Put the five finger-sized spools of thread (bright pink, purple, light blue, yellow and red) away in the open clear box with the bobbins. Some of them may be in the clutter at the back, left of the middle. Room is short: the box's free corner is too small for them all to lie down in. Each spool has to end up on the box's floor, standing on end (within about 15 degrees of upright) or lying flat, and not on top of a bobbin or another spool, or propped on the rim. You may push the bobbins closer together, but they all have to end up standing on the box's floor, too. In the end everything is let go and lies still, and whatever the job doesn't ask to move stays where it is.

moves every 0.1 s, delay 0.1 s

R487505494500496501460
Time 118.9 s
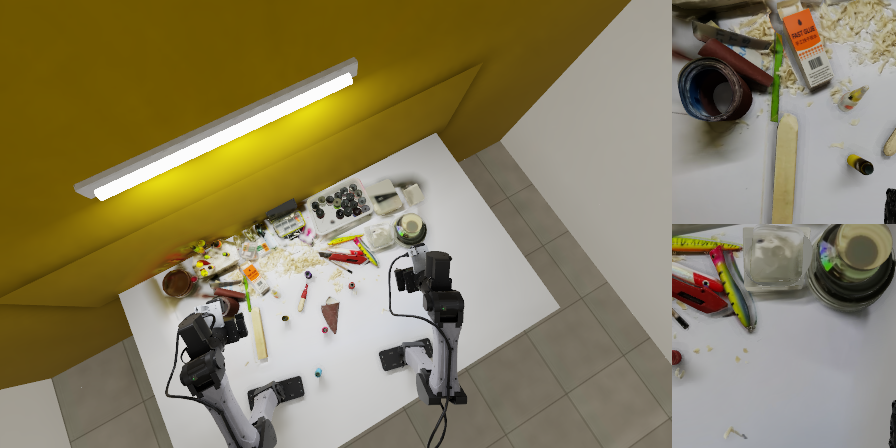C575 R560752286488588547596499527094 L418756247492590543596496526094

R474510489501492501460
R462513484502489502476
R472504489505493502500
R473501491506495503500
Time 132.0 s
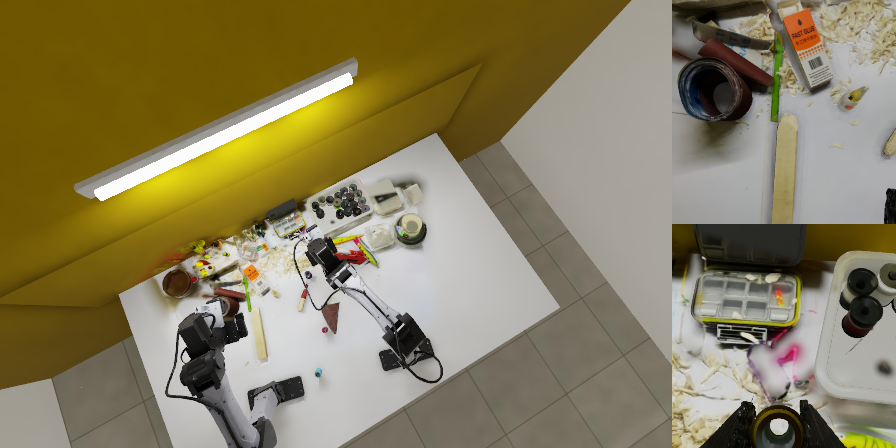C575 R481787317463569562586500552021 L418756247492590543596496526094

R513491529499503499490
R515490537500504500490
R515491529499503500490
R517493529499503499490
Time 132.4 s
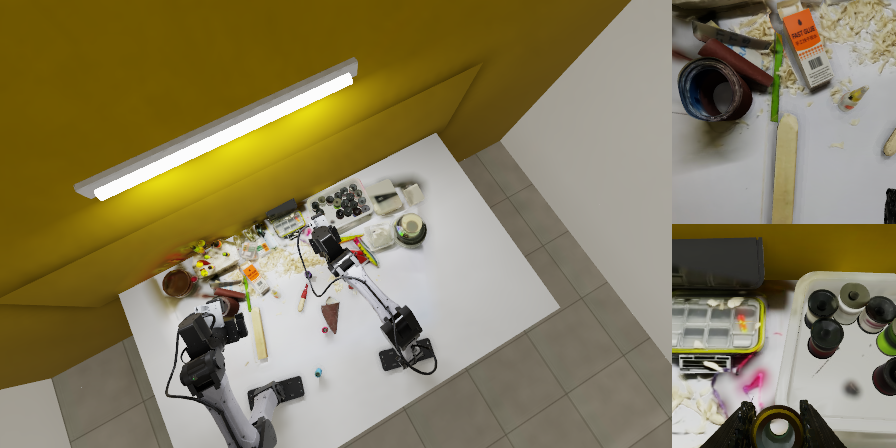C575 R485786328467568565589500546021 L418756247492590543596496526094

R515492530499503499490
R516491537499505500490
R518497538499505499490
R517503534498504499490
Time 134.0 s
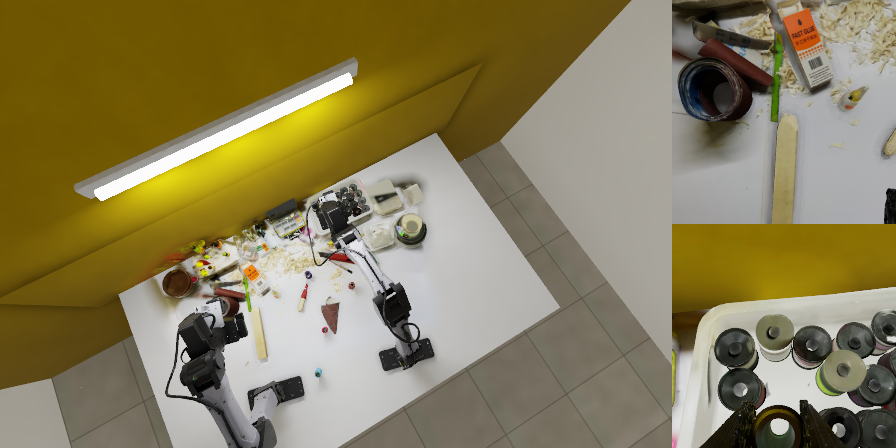C575 R493796349476571566594499535021 L418756247492590543596496526094

R499494507502498502490
R499490507503498502490
R499490507502498502504
R500490507502498502500
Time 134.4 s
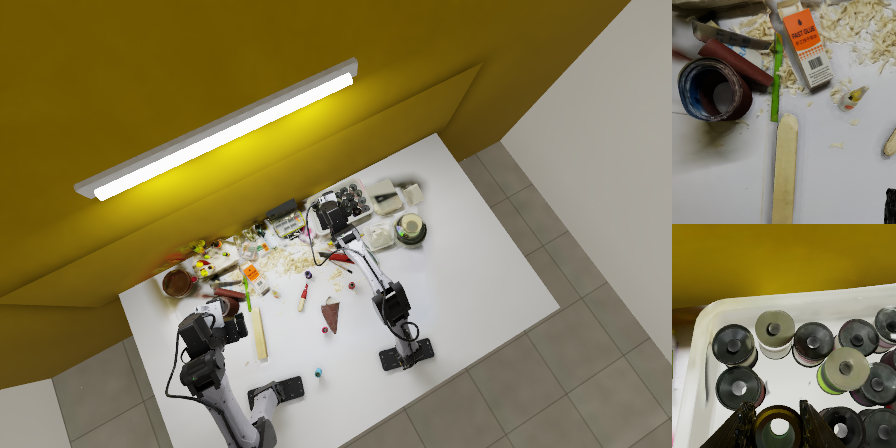C575 R493797349476572565594499535021 L418756247492590543596496526094

R499491507502498502490
R499491507502498502490
R500491507502498502490
R500490507502498502504
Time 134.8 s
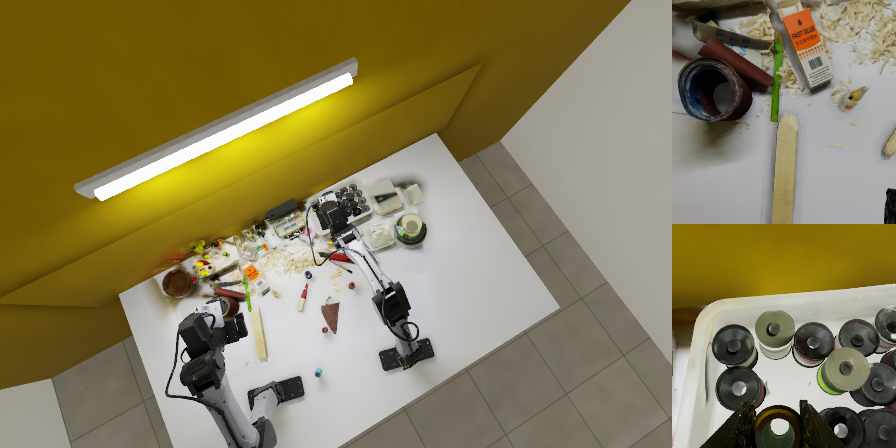C575 R493797349476572565594499535021 L418756247492590543596496526094

R500490507502498502500
R499490507503498502490
R500490507503498502490
R500490507503498502490
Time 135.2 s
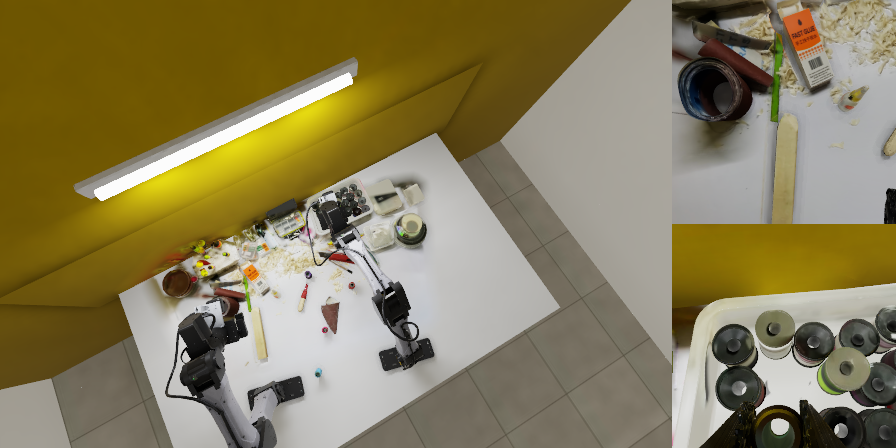C575 R493797349476572565594499535021 L418756247492590543596496526094

R500490507502498502504
R500491506502498502500
R500490506502498502490
R500490506502498502490
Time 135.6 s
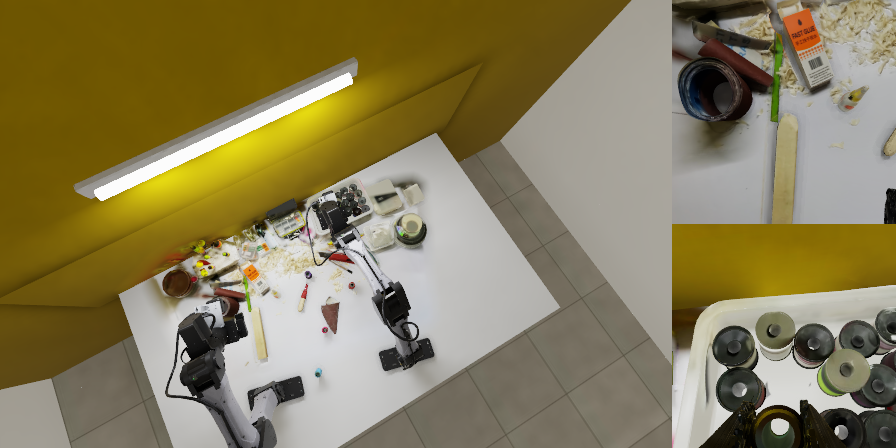C575 R493797349476572566594499535021 L418756247492590543596496526094

R500490506502498502490
R500490506502498502490
R500490506502498502490
R500491506502498501490
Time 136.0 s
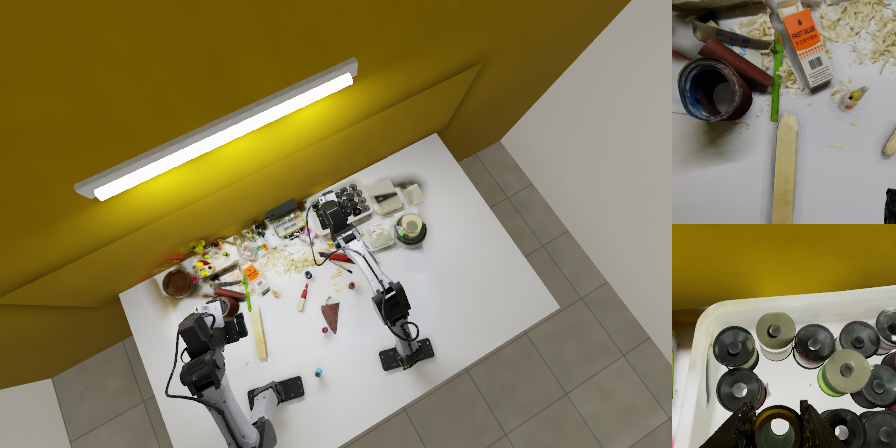C575 R493797350476572566593499536021 L418756247492590543596496526094

R500493504
R499497502
hold
hold
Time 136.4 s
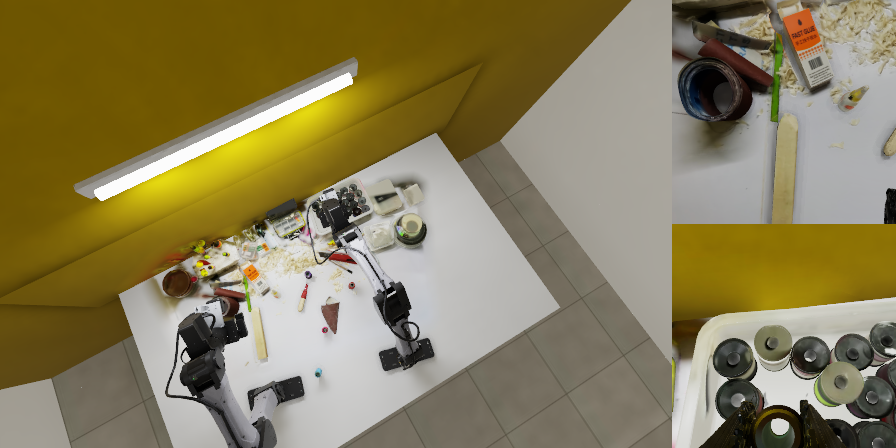C575 R493794351474570566593499536021 L418756247492590543596496526094

R498511504
R497521508
R496529512499499500490
R496532513
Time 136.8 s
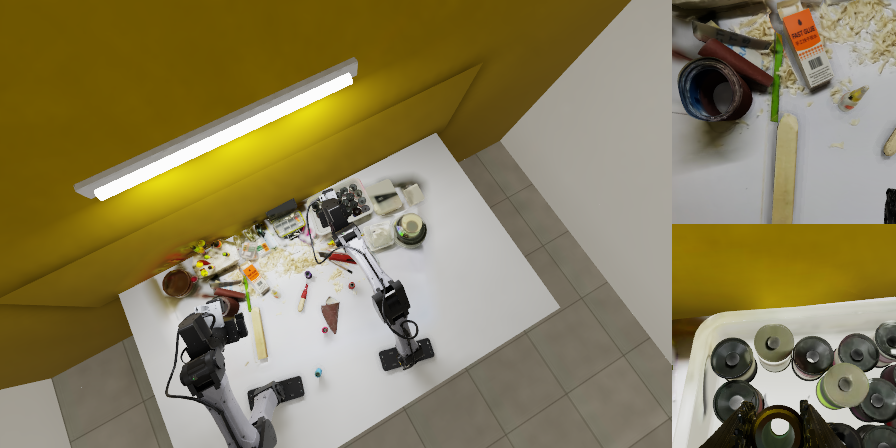C575 R493798352474571566593499537021 L418756247492590543596496526094

R497527514500498501490
R497519513
R496510511502498501490
R496506510503498501490
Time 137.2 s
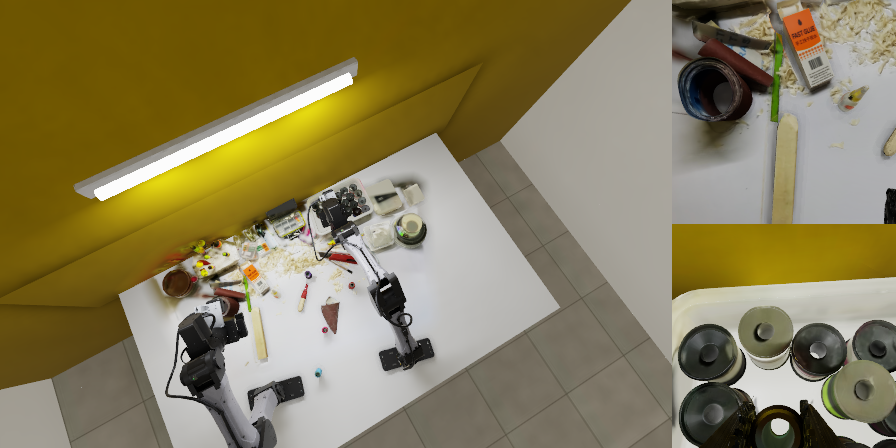C575 R493809355475573563593500538021 L418756247492590543596496526094

R495505509503499501490
R496506507
R497507507
R498506506501499501490
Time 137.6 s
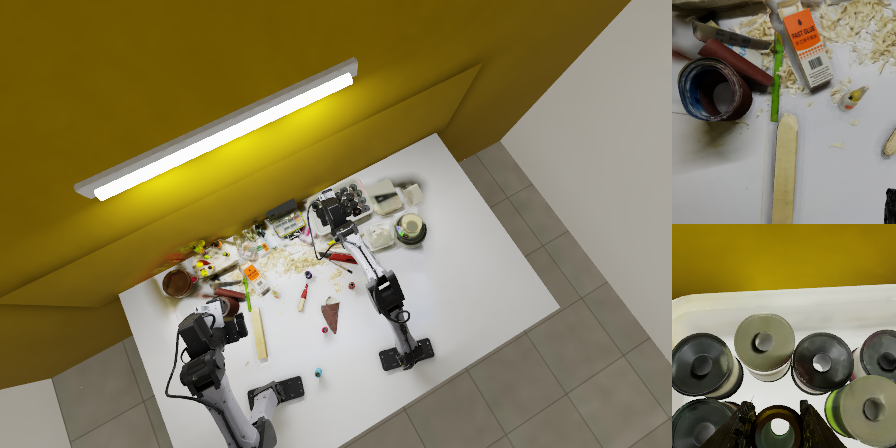C575 R492812357474572564592499539021 L418756247492590543596496526094

R498505506
R498505506
R498505506
R498503504
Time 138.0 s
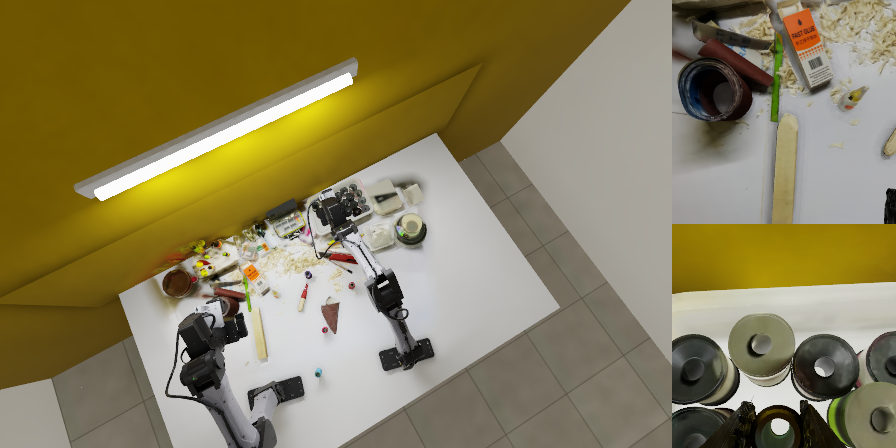C575 R492814358473572564592500539021 L418756247492590543596496526094

R499501503
R499500502
hold
hold
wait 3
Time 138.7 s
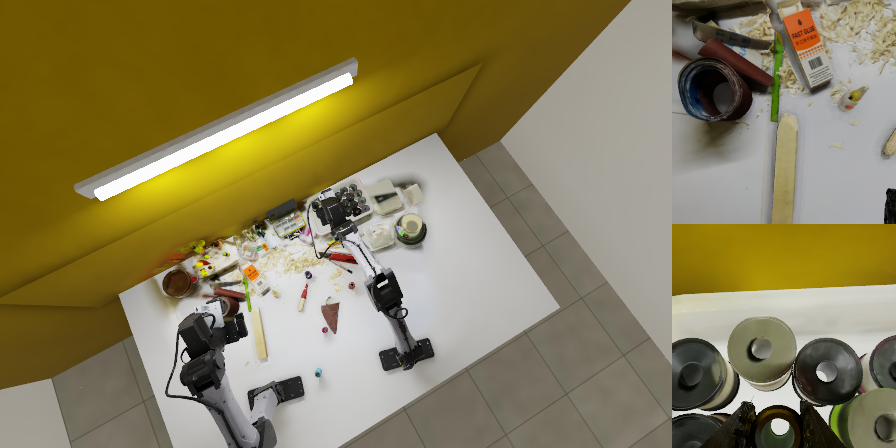C575 R491815358473572564592500539021 L418756247492590543596496526094

hold
hold
hold
hold
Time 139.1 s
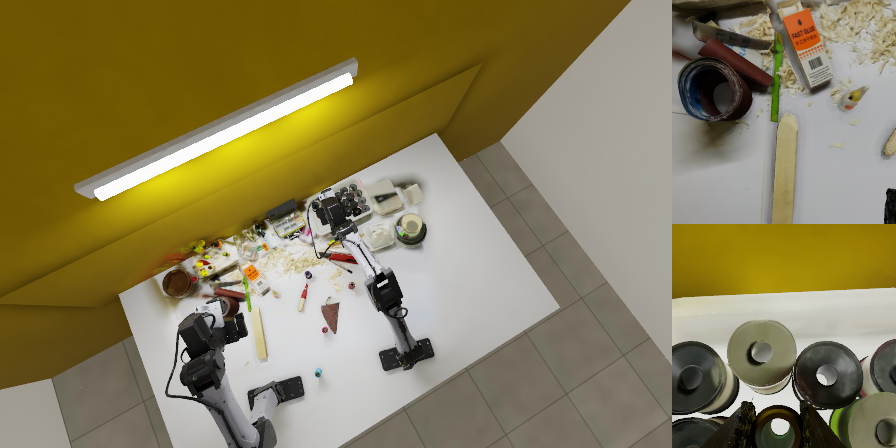C575 R491815359472571564592500539021 L418756247492590543596496526094

R500500500500500500514
R500500500500500500511
R500500500500500500507
hold
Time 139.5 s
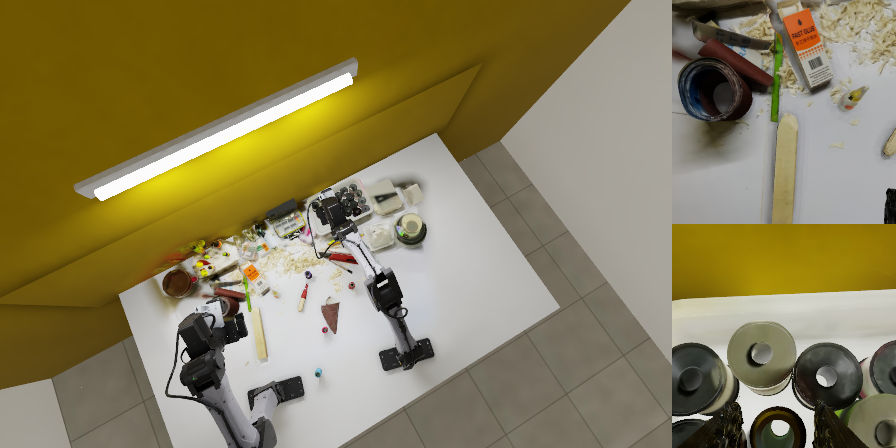C575 R491815359472571564592500539032 L418756247492590543596496526094

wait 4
R500487500502500501500
R500473501504500502500
R500457501506500503500
R500441501509500505500
R498427493510499506500
R498416485511498506500
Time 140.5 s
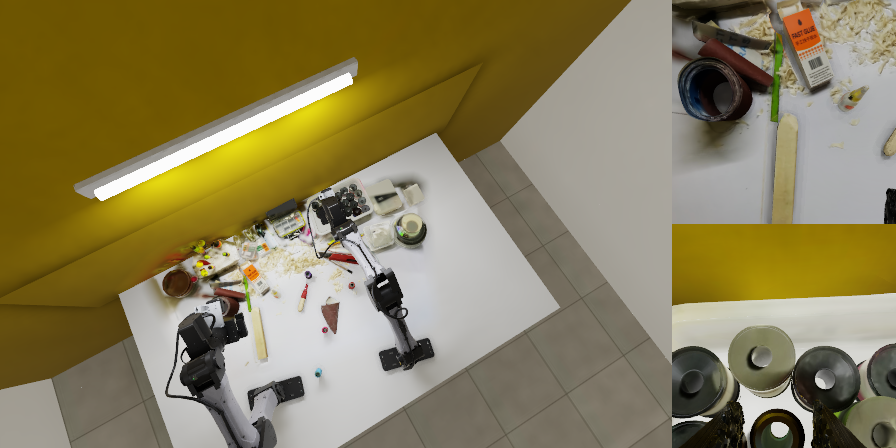C575 R491812359472570565592500540031 L418756247492590543596496526094

R498429485509498505500
R496452471505496502500
R494475459501494499500
R495488454498494498500
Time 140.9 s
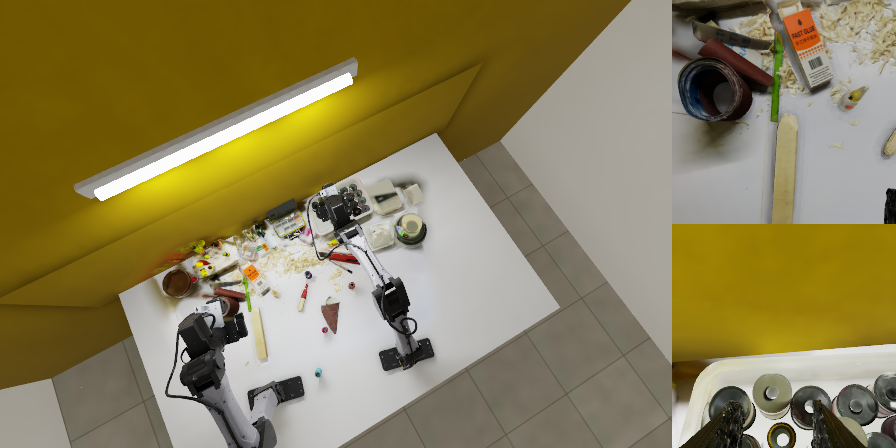C575 R492794357468563571592501540031 L418756247492590543596496526094

R488484451498493498500
R485478449500492499500
R486478445499491499500
R491481456500493499500
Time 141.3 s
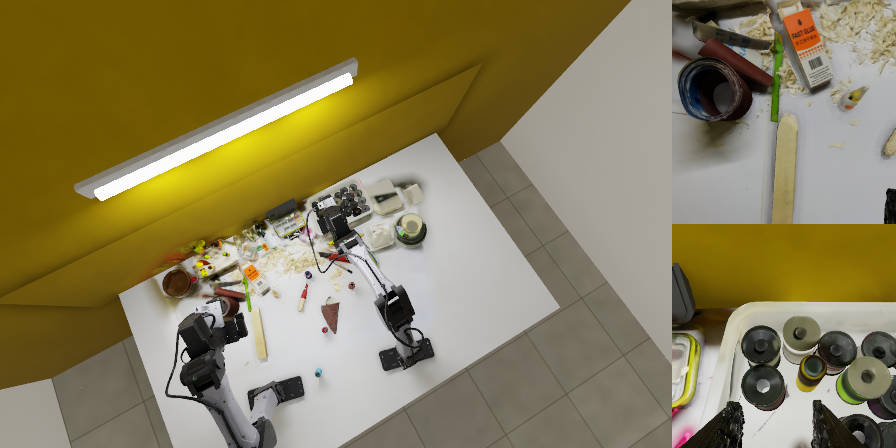C575 R490795344467567566589499546031 L418756247492590543596496526094

R492484457499494499500
R493488453498494498500
R493492444497493497500
R494489454498494498500
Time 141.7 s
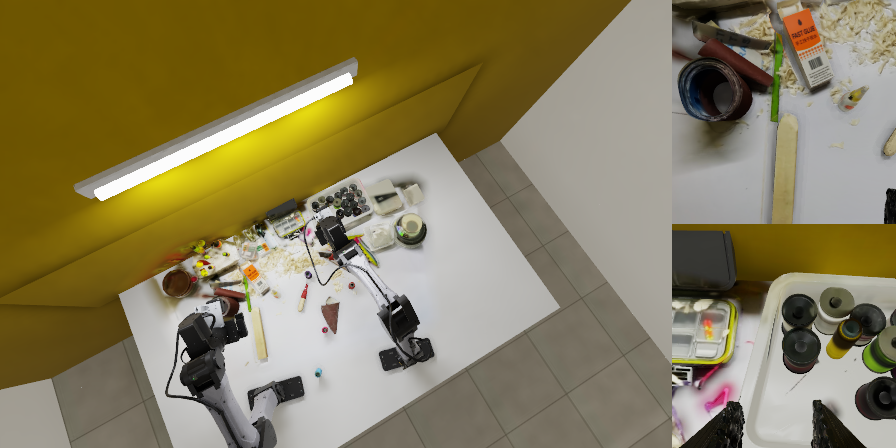C575 R488794333464569563586499551031 L418756247492590543596496526094

R495489453497494498500
R498492451496494497500
R498497442495493495500
R499496451495494496500
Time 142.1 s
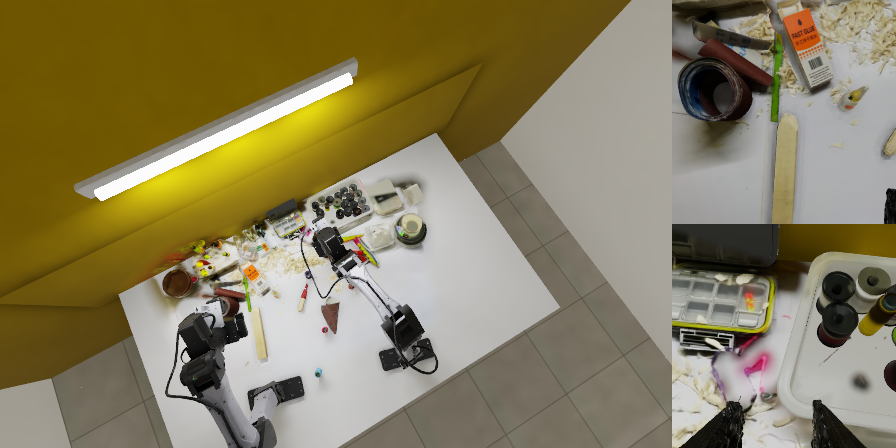C575 R485792322461570559583499556031 L418756247492590543596496526094

R499496451495495496500
R502497449495495496500
R502501441494494494500
R502499450495495495500
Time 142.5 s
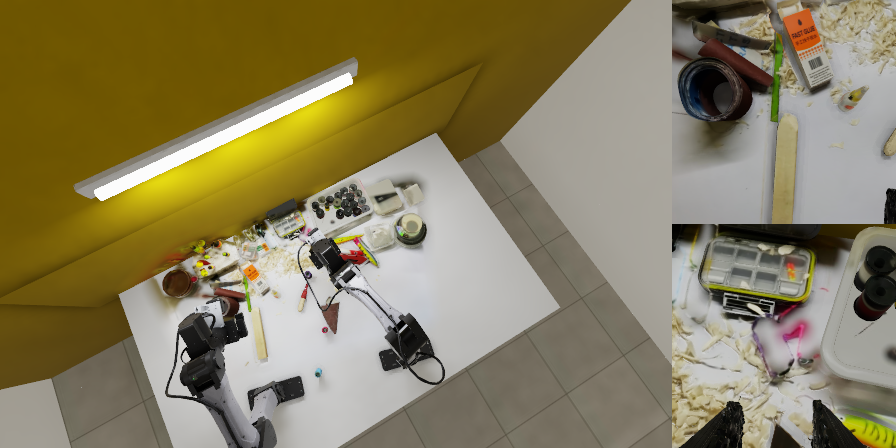C575 R482792310458573554578499562031 L418756247492590543596496526094

R503499452495496496500
R506501451494497495500
R506504444494497494500
R503508446494496494500
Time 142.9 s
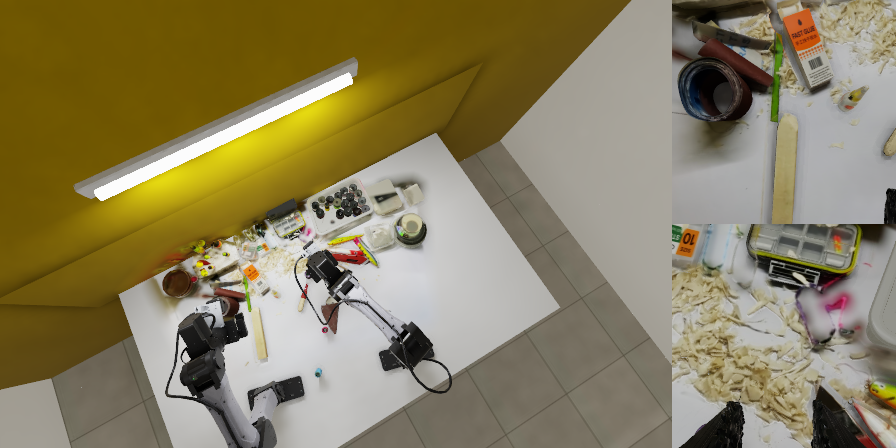C575 R479792298456576548573499568031 L418756247492590543596496526094

R505514453495497494500
R509514467496500495500
R510517480497502496500
R509514488499502497500
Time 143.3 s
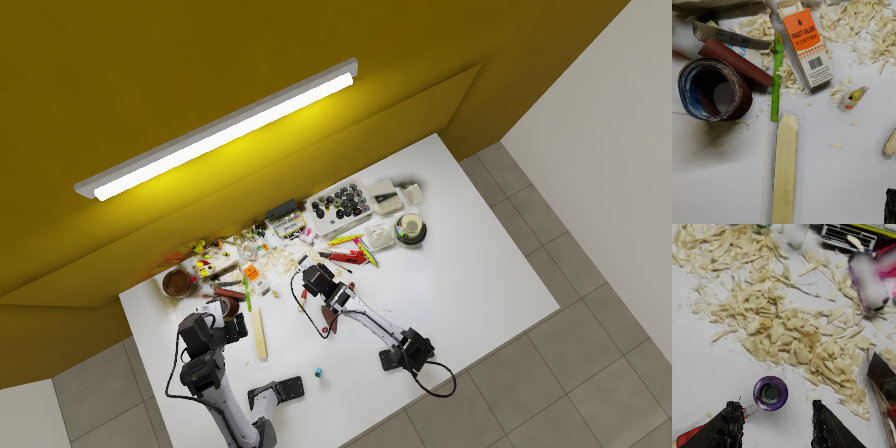C575 R476796287456579542569500573031 L418756247492590543596496526094

R507514492
R504514494
R503513495
R503512495
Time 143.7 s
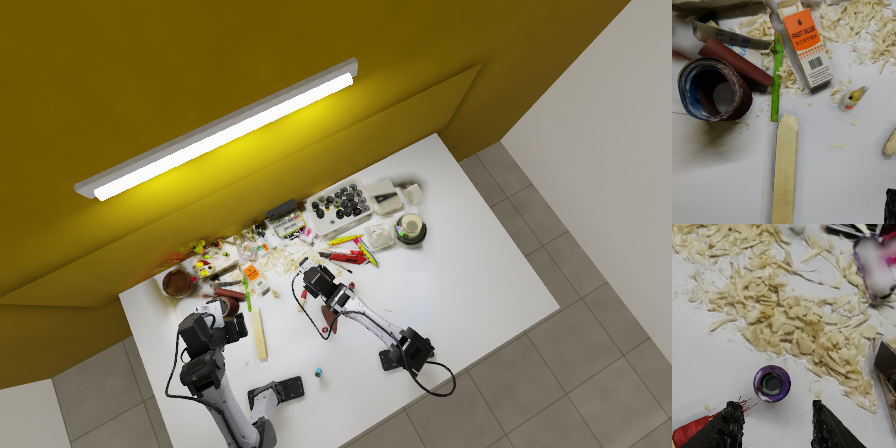C575 R477798286456579542569500573031 L418756247492590543596496526094

R503515495
R504516495499501498500
R504518494499501497500
R504518494499501497500
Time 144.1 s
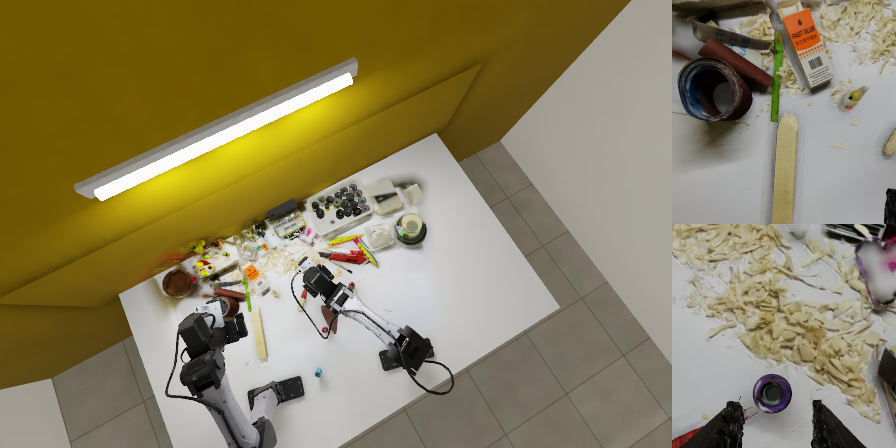C575 R476800287455579542569500573031 L418756247492590543596496526094

R504515494499501497500
R505512493
R506510493
R506509492
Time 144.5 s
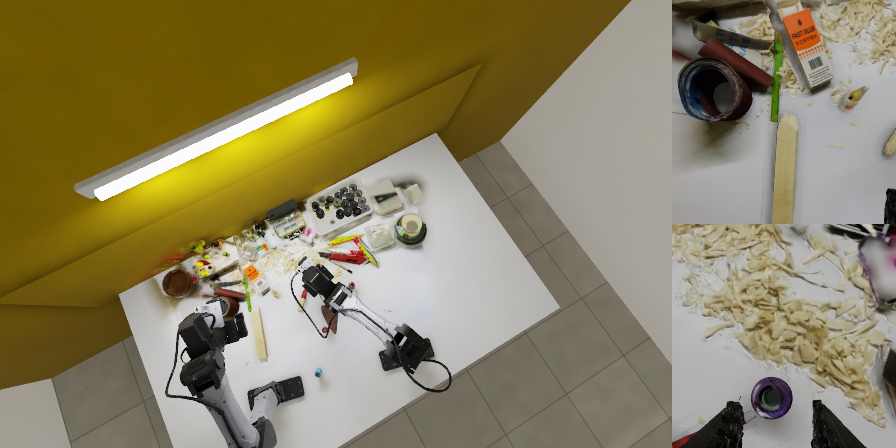C575 R475802288456579542569500572031 L418756247492590543596496526094

R506509492
R507510492499501498500
R507509492499501498500
R507510492499501497500
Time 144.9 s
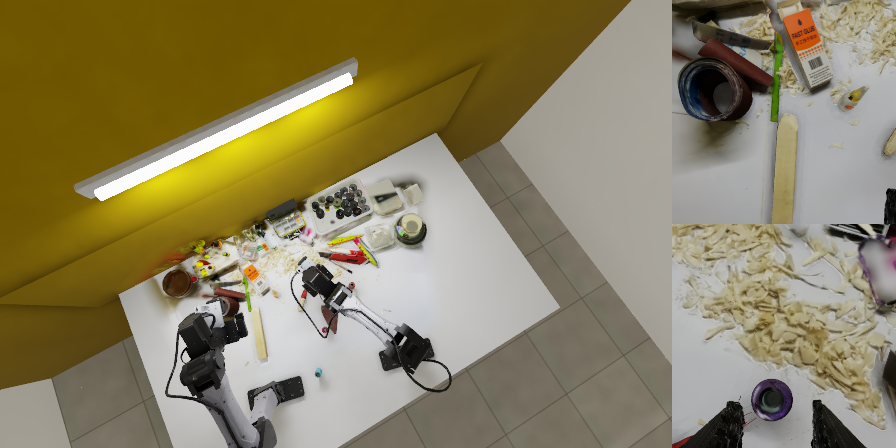C575 R475802288455579542569500572031 L418756247492590543596496526094

R506508492499501497500
R506508492499501498500
R506507492
R506507492499501498500
R506508492499501497500
R507508492499501497500
R507508492499501497500
R507508492499501497500
R507508492499501497500
R507508492499501497500
R506506493
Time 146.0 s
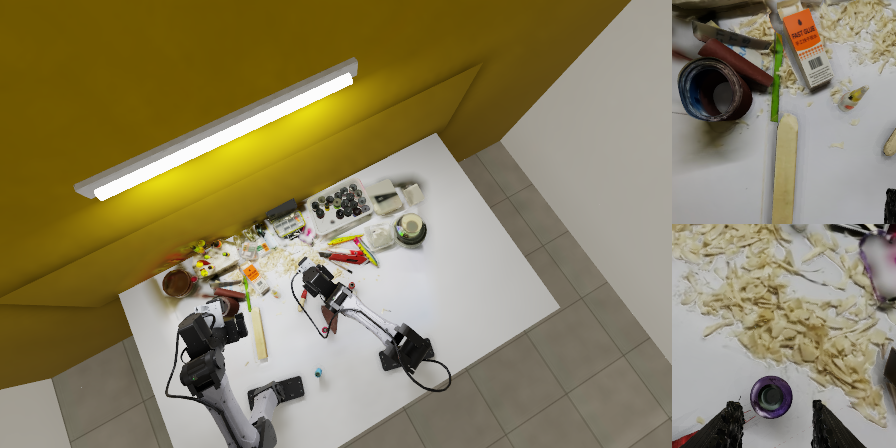C575 R476803287456579542569500573031 L418756247492590543596496526094

R504502495
R502499497
R502497499
R502496500
